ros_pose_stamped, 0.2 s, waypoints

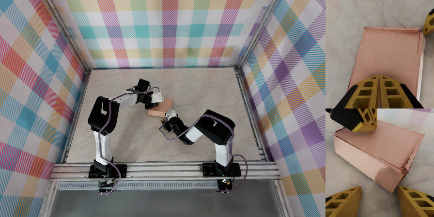R 313 -28 16, 77 38 -51, 46 -89 3, 51. L 406 38 54, 22 -59 -78, -97 -7 -23, 0. Camera -162 0 963, 50 0 -86, -1 -100 -1
right_pose: {position: {x: 0.3128, y: -0.0275, z: 0.0158}, orientation: {x: -0.844, y: -0.211, z: -0.483, w: 0.104}}
right_gripper: {position: 0.0512}
left_pose: {position: {x: 0.4063, y: 0.0376, z: 0.0543}, orientation: {x: 0.663, y: -0.670, z: 0.305, w: 0.135}}
left_gripper: {position: 0.0000}

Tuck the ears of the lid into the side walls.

right_pose: {position: {x: 0.3091, y: -0.0282, z: 0.0245}, orientation: {x: -0.841, y: -0.211, z: -0.486, w: 0.113}}
left_pose: {position: {x: 0.4051, y: 0.0375, z: 0.0523}, orientation: {x: 0.664, y: -0.671, z: 0.302, w: 0.134}}
